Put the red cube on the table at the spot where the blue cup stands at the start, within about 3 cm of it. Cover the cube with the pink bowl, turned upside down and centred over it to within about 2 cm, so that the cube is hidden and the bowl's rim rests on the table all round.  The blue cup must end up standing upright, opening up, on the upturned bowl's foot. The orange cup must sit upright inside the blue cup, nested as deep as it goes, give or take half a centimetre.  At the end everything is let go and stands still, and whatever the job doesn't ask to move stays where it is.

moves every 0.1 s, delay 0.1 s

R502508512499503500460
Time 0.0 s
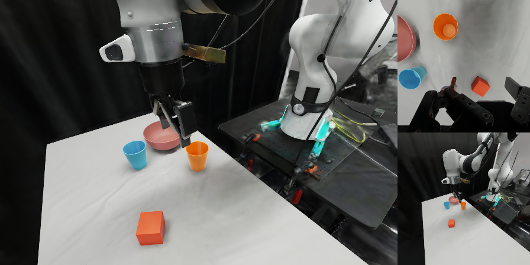C534 R484560330507600501558497419087e573442384

R504516525498505500460
R504516525498505500460
R506519531496506500471
R508519533495507501487
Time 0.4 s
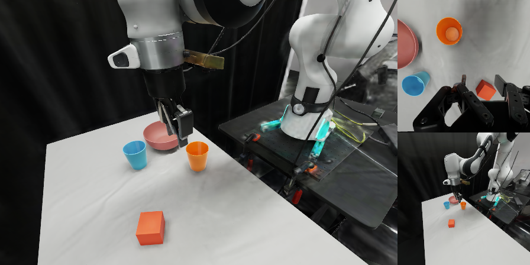C534 R484565336507600502555497417051e572442384

R510520536494508501500
R511514530495507501500
R512512530494507500500
R513511531494507501500
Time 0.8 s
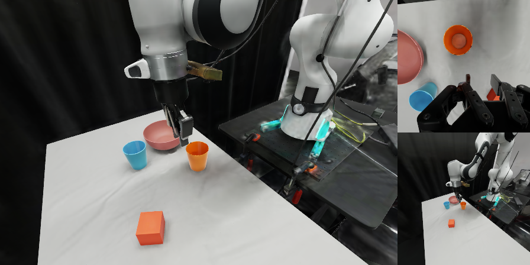C534 R485573346507600499549496413042e572442386

R513513535493508501500
R512508530494507501500
R513509531494507501500
R512509529494507502500
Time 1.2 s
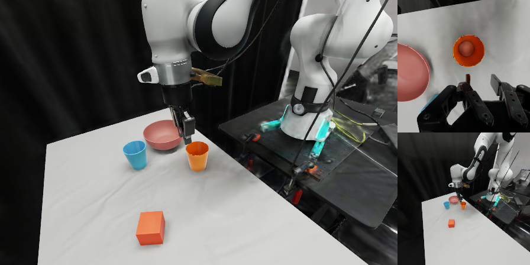C534 R487580357507600495543492410042e571442388

R512509528494507502500
R512508526495506502500
R510503519496505501500
R508501514496504501500
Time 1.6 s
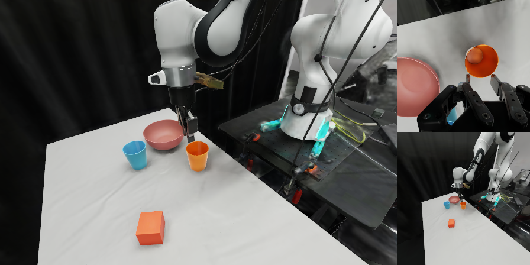C534 R489585366507599492538490408042e570442389

R506500511496504502500
R505500510496503502500
R505500510497503502500
R505500509497503501500
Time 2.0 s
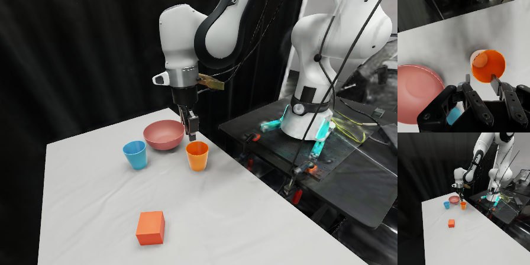C534 R490587369506599490535489407042e570442390

R505500508497503501500
R504500507497502502500
R504501507497502502500
R503500505497502502500
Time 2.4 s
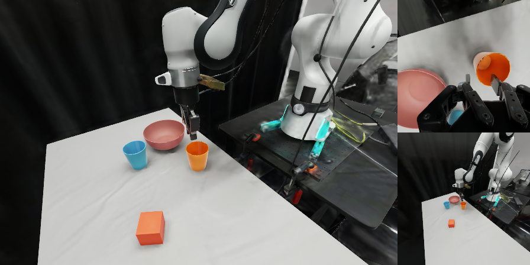C534 R491588372506599489533488406042e570442391

R503499503497502501500
R502498501
R501497500
R501497500
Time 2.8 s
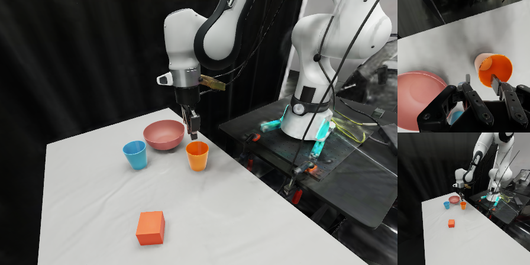C534 R491589373506599488532487406042e570442391

R501497500
R502497501
R502497501
R502497500
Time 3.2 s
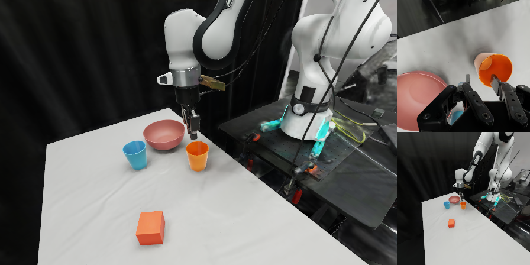C534 R491589373505599487531486406042e570442391

R502497499
R502496498
R501496498
R501497499
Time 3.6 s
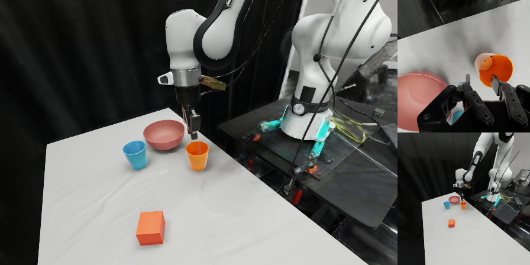C534 R491589373505599487531486406042e570441391

R501498499
hold
hold
hold
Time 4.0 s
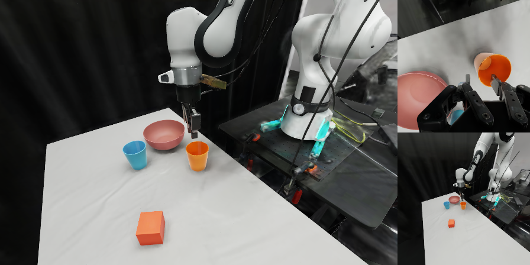C534 R491588373504599486531486406042e571441392

hold
R501512498
R501523497
R501533497
R499542498
R497537500502500499460
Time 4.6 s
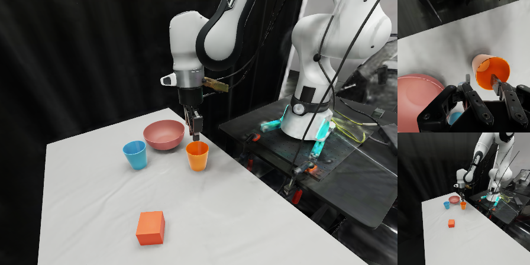C534 R493591372504599485531484406042e570442391

R495529501503499499460
R493519501502500499460
R491512500501500500474
R490508500501500500490
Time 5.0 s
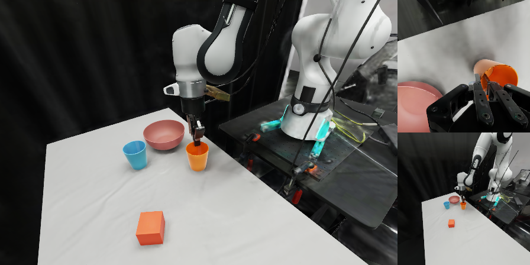C534 R494597372505599486531485406007e565444389

R491508500
R492508500
R494508500
R496508501
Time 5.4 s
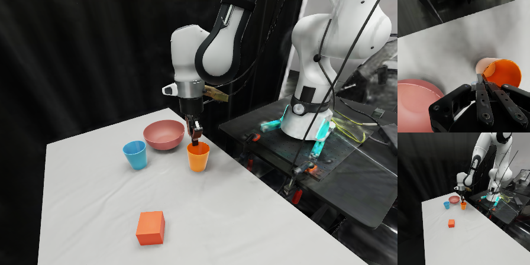C534 R493597372504599486531486406003e565444388

R498508501
R499508502
R500508502
R499494503
R499480505
R499459508
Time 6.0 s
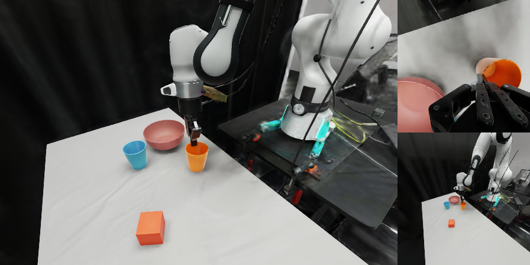C534 R492597372504599486532486406003e565444388

R500439512
R494425513
R489418512
R479437511
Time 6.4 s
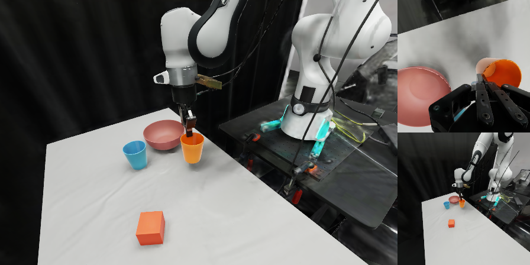C534 R487585373505599486532485406003e570442391

R470459509
R465479509
R460493508503500498497
R456500508504500498497
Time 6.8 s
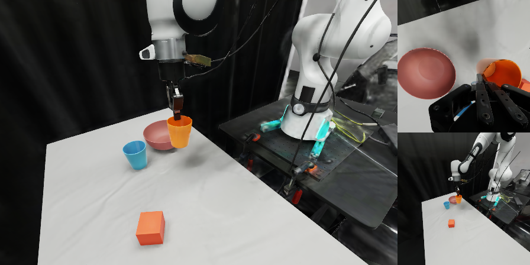C534 R478571374502599484532484407003e574440394

R453503507504500498497
R451503507503500498497
R450502506502500497497
R451500506
